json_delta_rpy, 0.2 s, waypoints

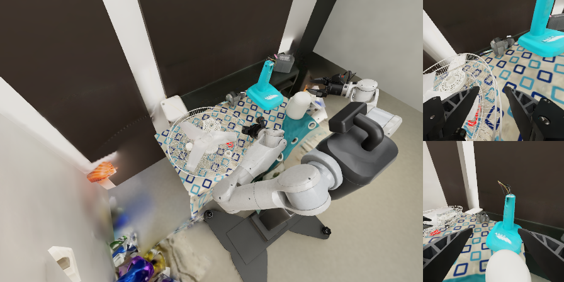R 350 -403 254, 89 38 -26, 39 -92 -2, 82. L 408 -9 132, 77 -24 -59, -44 -87 -21, 47. Camera 15 542 996, 43 -33 -84, -61 -79 0

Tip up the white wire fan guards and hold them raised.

{"left": {"position": {"x": 1.3, "y": 3.5, "z": -17.0}, "rotation": {"roll": 0.1, "pitch": 0.3, "yaw": 0.1}, "grip": 0.56}}
